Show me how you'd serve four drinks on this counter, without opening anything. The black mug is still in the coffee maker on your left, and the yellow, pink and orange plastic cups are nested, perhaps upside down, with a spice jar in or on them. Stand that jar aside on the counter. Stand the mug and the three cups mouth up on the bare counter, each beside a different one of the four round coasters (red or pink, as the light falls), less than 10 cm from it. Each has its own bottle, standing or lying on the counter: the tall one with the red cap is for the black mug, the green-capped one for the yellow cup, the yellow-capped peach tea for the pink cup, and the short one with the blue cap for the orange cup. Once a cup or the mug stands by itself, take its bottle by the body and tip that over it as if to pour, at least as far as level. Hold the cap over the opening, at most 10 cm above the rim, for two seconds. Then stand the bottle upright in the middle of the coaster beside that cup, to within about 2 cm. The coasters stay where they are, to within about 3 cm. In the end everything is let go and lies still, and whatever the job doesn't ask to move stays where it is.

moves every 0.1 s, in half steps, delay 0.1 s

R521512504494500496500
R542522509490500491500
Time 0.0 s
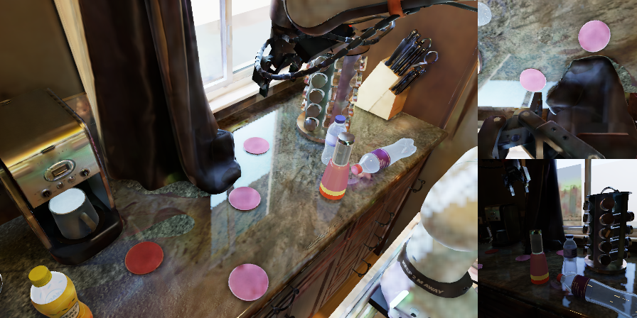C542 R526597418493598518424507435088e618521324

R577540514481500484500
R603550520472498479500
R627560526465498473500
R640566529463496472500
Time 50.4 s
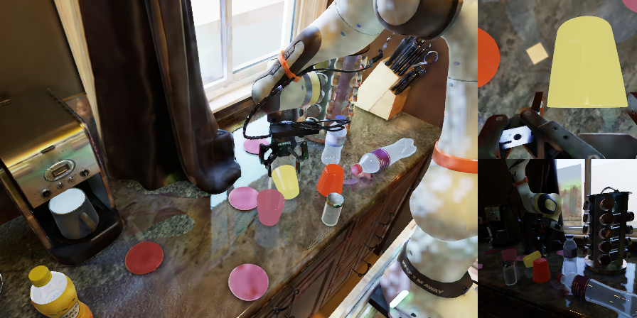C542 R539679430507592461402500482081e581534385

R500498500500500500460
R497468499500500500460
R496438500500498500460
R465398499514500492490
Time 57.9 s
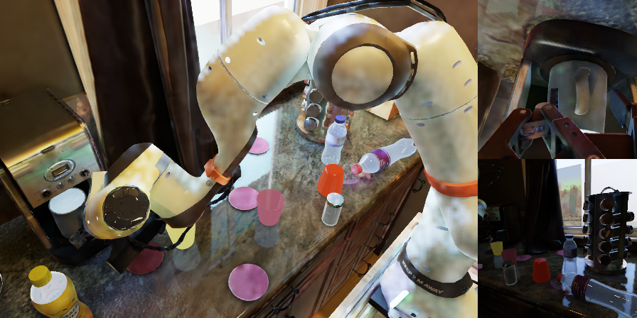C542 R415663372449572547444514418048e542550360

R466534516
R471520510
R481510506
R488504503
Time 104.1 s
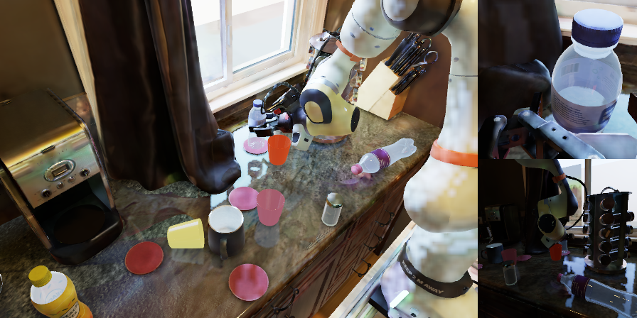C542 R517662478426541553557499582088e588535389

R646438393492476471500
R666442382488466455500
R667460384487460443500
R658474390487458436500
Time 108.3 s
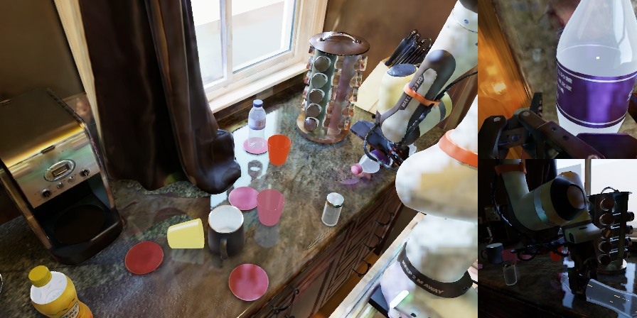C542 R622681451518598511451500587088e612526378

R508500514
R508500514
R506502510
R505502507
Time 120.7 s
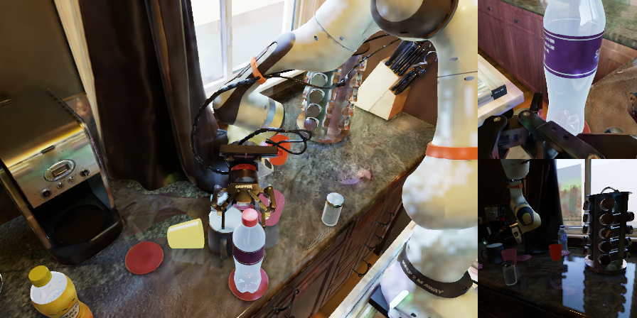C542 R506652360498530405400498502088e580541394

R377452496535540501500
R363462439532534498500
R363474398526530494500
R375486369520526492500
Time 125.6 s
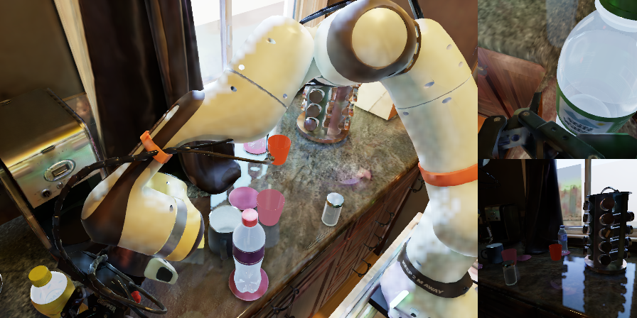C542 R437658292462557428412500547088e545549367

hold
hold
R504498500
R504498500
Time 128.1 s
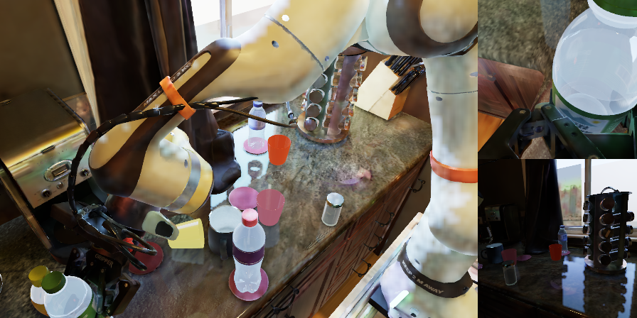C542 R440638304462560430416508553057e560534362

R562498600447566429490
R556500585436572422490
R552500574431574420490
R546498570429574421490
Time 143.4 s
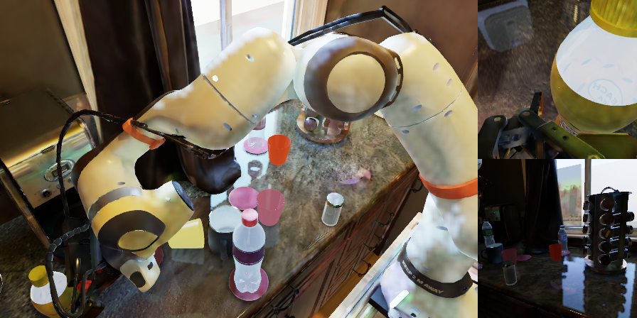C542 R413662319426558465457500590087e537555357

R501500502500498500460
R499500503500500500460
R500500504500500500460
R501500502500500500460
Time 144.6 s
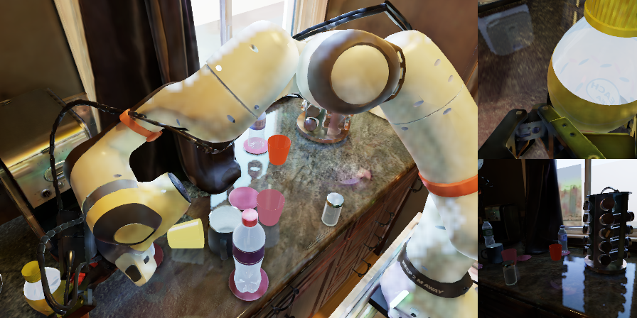C542 R412655319426558465458501591062e540553359

R555332555501516502490
R580344580503514512490
R598356596506508521490
R598370598526484543490
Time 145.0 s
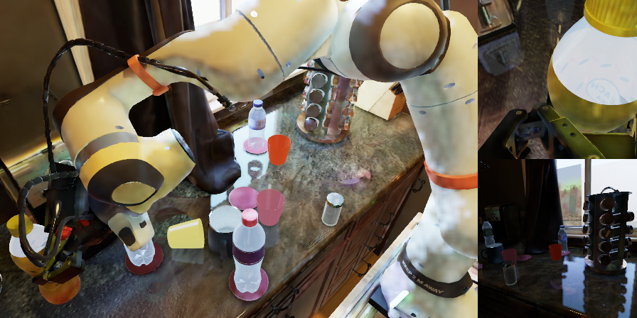C542 R415631327422556471465500594062e551541359

R596376592547462563490
R598394581569446573490
R600410576582438574490
R613428575587436577490
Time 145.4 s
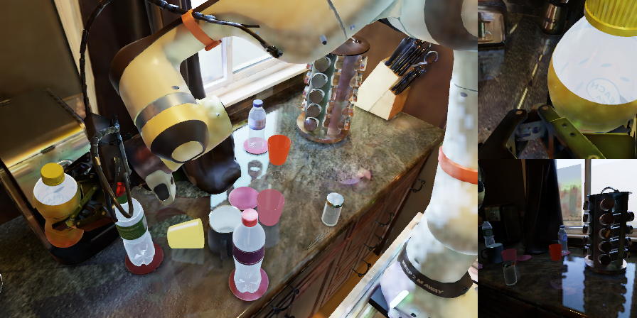C542 R422612341413537467455467583062e569527357

R621440578589434576490
R642468589585438575490
R659492597582440574490
R664528595568448567490
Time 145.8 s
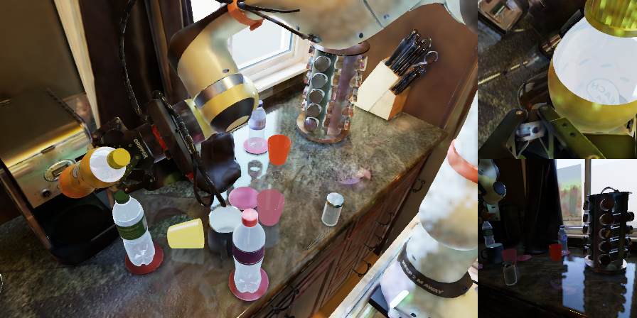C542 R436605356416522451455421541062e580523355

R660552590557454561490
R650574577545460553490
R638586569537464548490
R630594564530468546490
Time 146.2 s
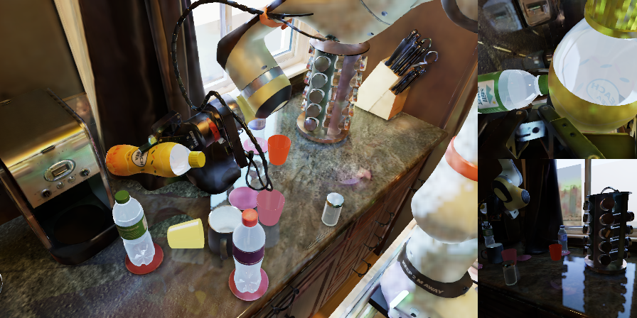C542 R459614372424518438474404504062e583523363

R627598563525472546490
R623600562521474546490
R620598566519476546490
R605586561518480544490
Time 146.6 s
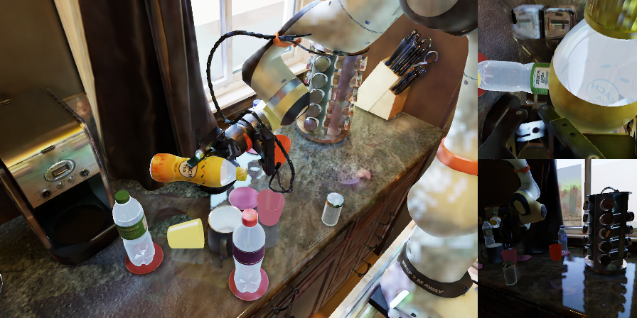C542 R481635384431515429494401485062e582531380

R593576557515482541490
R569552541510486535490
R553532528508488529490
R529508514505492522490
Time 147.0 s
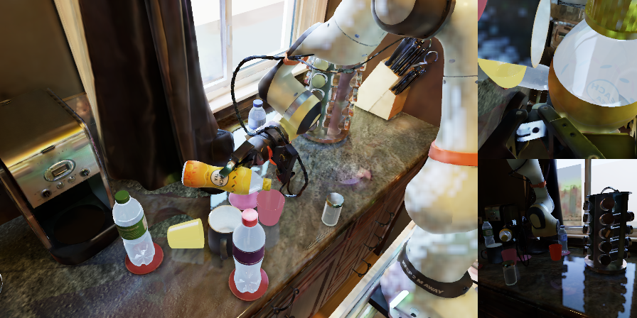C542 R493647391434512426507403478062e583539392

R515490505502494516490
R508478499499494513490
R509474496498496512490
R508474494500496511490
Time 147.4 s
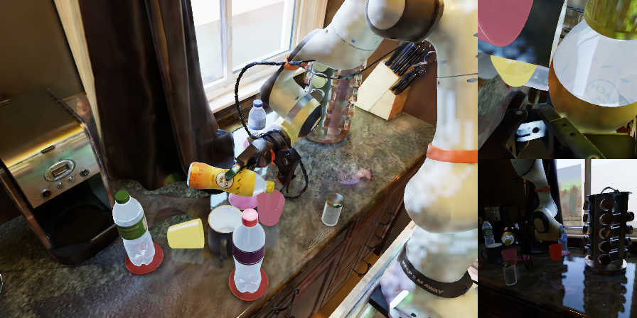C542 R495650393435510425512403477062e583542396

R508476494500496511490
R509482496499498509490
R508488499
R506492498
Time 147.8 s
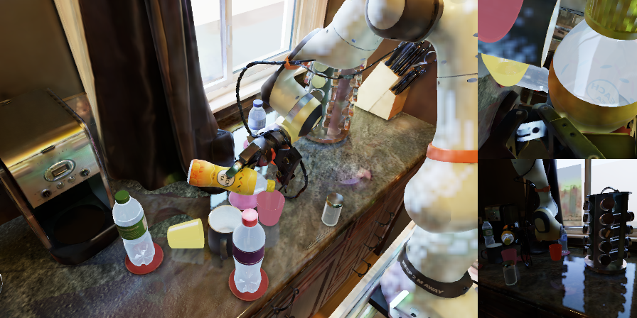C542 R495647392435507424516404477062e583542396

R501496497
R498498496
hold
hold
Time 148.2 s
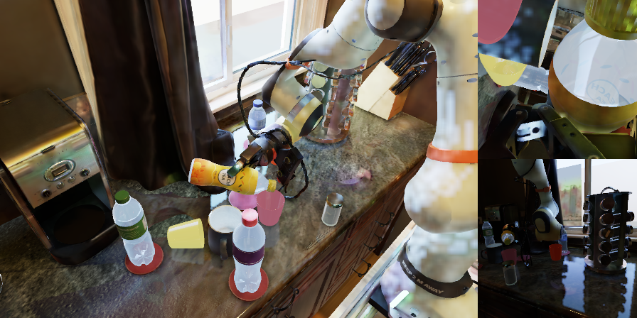C542 R496647392435506424517404478062e583542396

hold
hold
hold
hold
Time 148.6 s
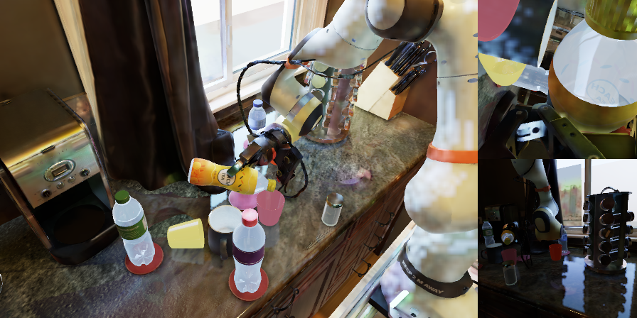C542 R496647392436507424517404477062e582542396

hold
hold
hold
hold
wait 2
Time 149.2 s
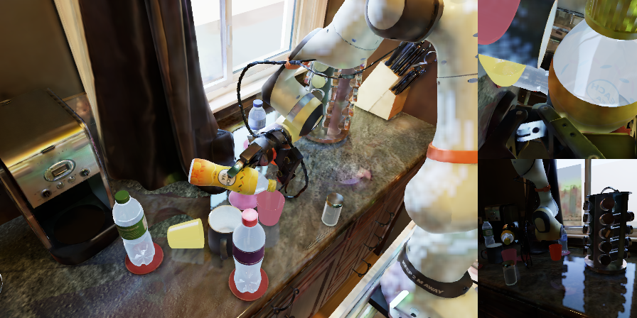C542 R496647392436506424517404477062e583542396

hold
hold
hold
hold
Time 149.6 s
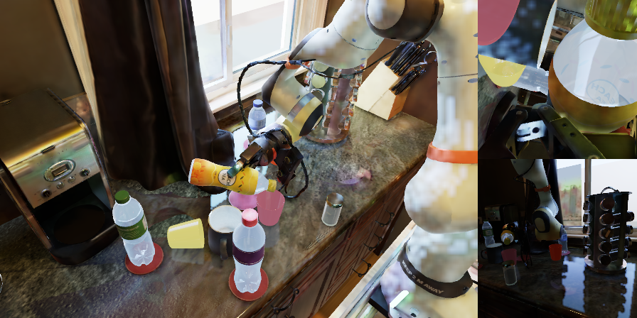C542 R496647392436506424517404477062e583542395

hold
hold
hold
hold
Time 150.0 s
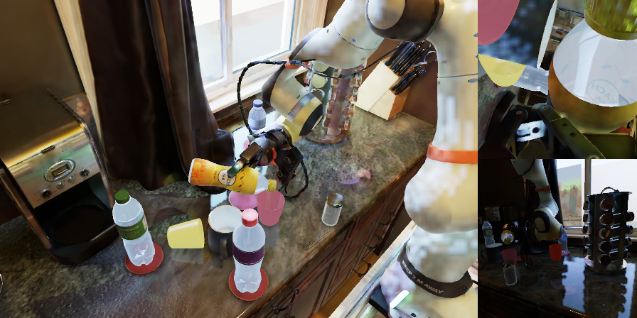C542 R496647392435507424517404477062e583542395

hold
hold
hold
hold
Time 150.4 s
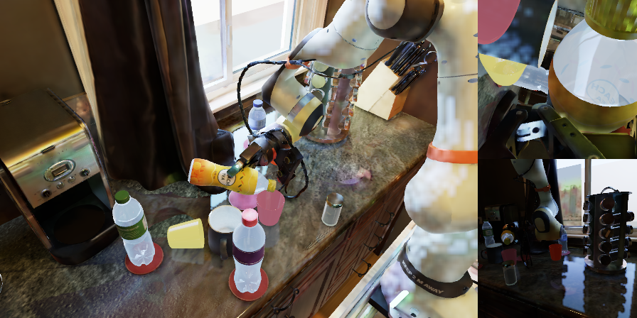C542 R496647392435507424517404477062e583542395

R504500505493500483490
R506500510486500467490
R513500516477500443490
R520500522469500424490
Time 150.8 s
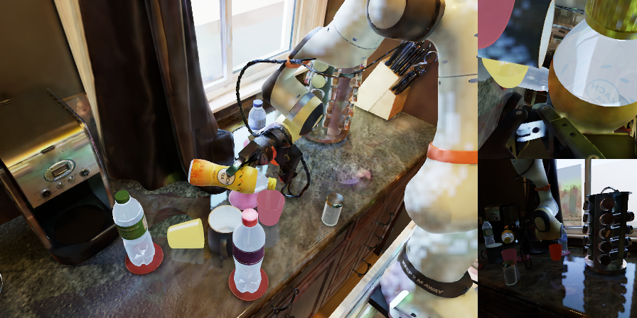C542 R496647393435509425508402482062e583541395

R525502524465502409490
R526502526461504399490
R527502528461508393490
R525504529462512390490
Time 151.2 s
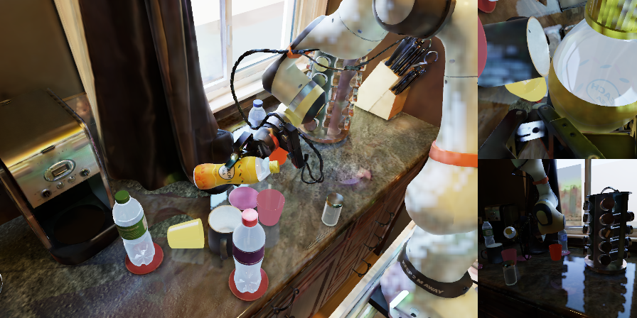C542 R499647397438522424464407502062e583537390

R524506531464518391490
R524508531466522391490
R524512533469528392490
R527514534471532393490
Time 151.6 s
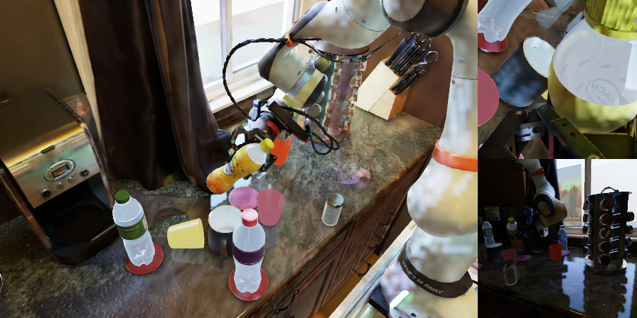C542 R502647402447540425420447528062e583533384

R524518533476532404490
R522518532480530415490
R517536532486526434490
R515556531491522447490
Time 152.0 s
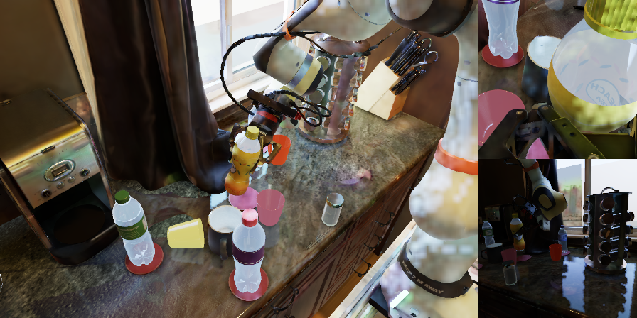C542 R504648407454553429413489548062e583531381

R511568521495514467490
R508574510496506484490
R508568503496502491490
R504560500495500493490
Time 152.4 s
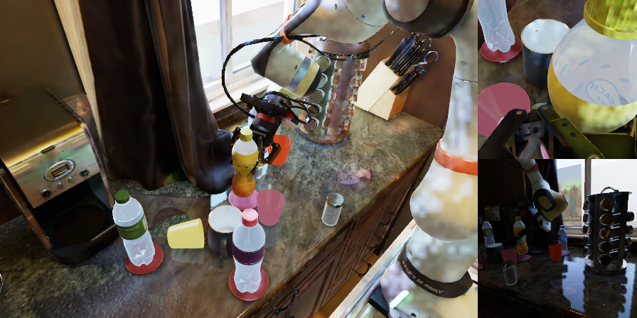C542 R506655409455558432416499555062e582532382

R503542501
R499526503
R497518503
R497514503
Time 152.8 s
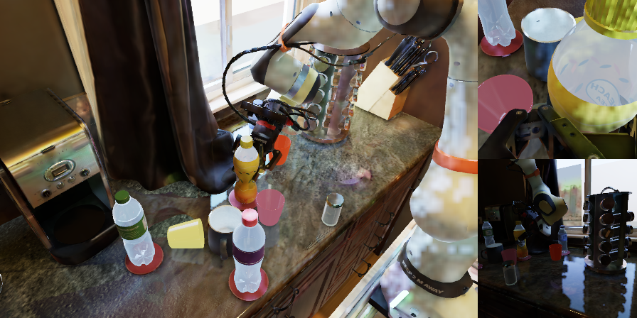C542 R506659409455558432417501555062e581534384

R497514503
R497514503
R495514504
R495512504
R497508503
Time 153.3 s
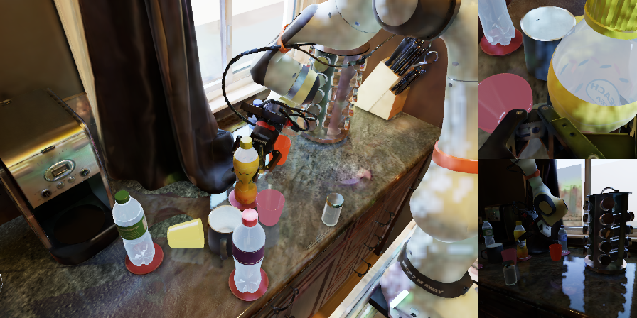C542 R506660409456557431417501555062e580534385

hold
hold
hold
hold
hold
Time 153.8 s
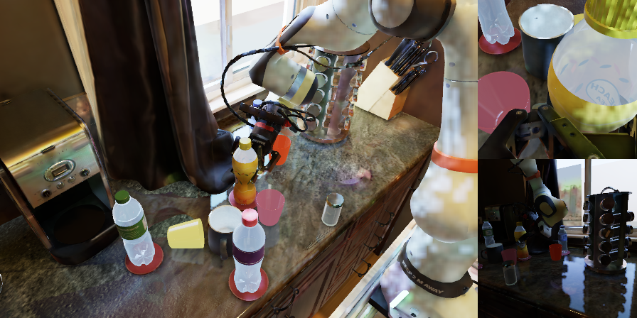C542 R506661410456557431416501555062e579535386

hold
hold
R502500499500500500526
R502498499500500500526
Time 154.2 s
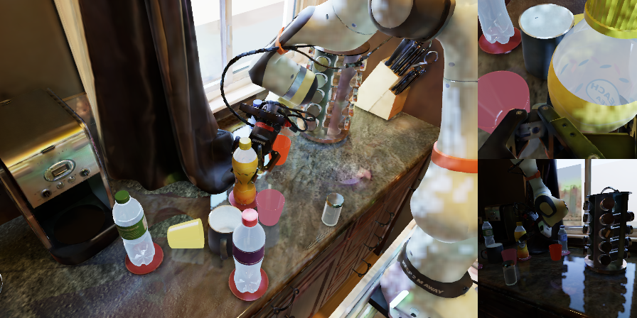C542 R506661410456557431416501554062e579535386

R502498499500500500526
R502498499500500500520
R514484514500500500511
R523472530
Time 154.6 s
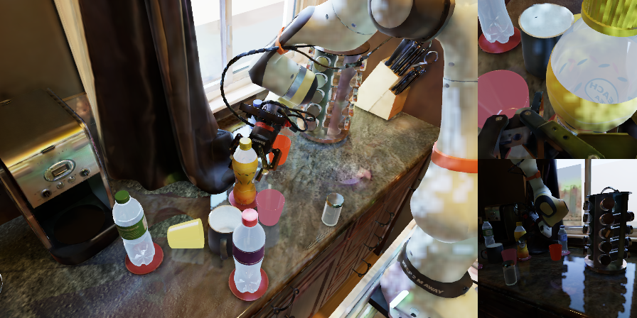C542 R506661410456557431416501554087e580535386

R539446553504500498500
R548426571506500498500
R545406568508498494500
R539392558510498494500
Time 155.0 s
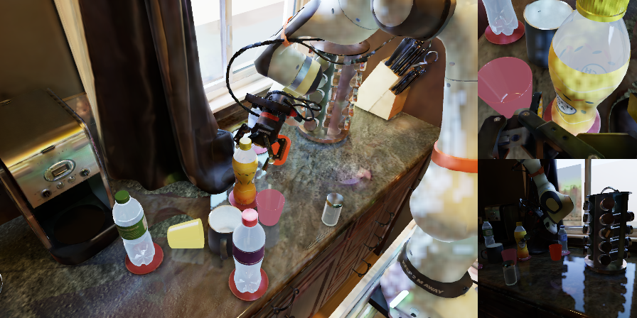C542 R512654420458560432415499552088e582534385

R523400536510498492500
R514414518508498493500
R508444503503498492500
R507470495
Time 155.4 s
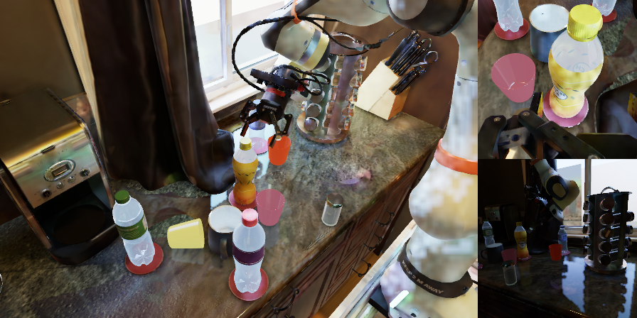C542 R514643426460564434413497550088e585531382

R503486492
R503492490497504497500
R501492491497504497500
R501492491497504497500
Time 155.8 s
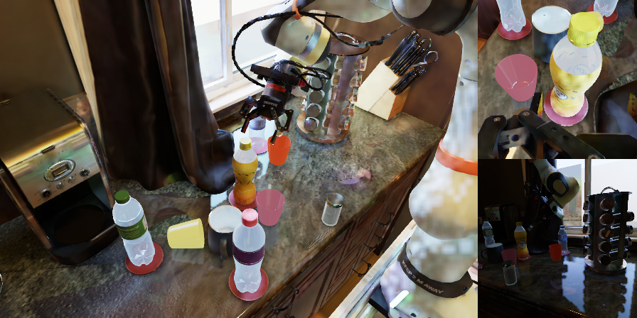C542 R515641426461565434413498549088e586530381

R501492491
R501492493
R500494494
R500494496
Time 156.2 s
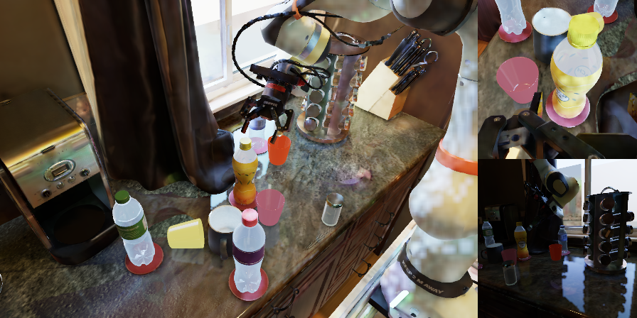C542 R515641426461564434413500550088e586530381

R502496495
R503498497
hold
hold
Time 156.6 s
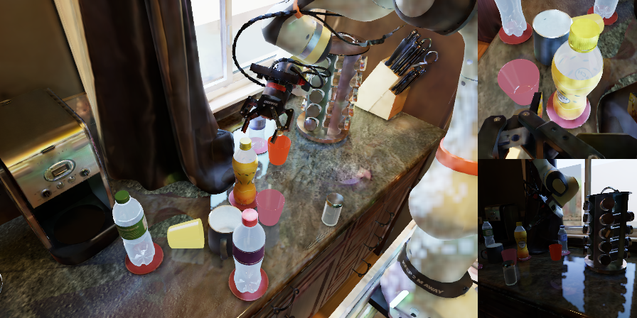C542 R515640425461564434414500550088e586530380

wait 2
R496502502
R497502503
R497502503
R497502503
R497502503
R486486486512490504500
R473468472525480507500
R462450444541466511500
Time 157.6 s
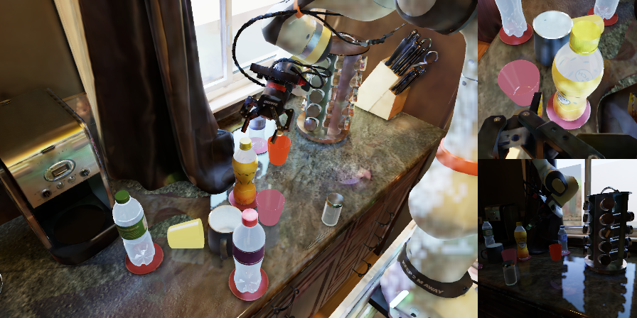C542 R514639424462565434413498549088e587529379

R457436420555454514500
R467450393558444515500
R482468376557438513500
R486498372554432517500
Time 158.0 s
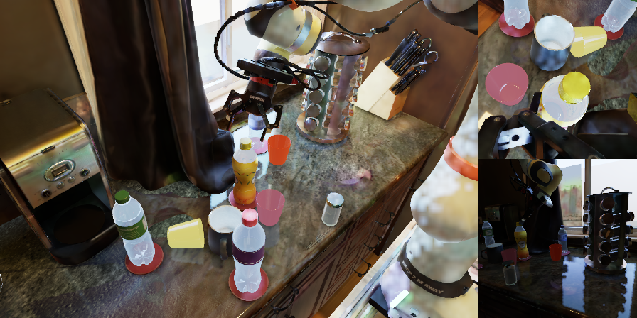C542 R506631413470577443405483527088e589523366

R482518376551426520500
R471536387548420523500
R461544395547414524500
R453554411545408525500
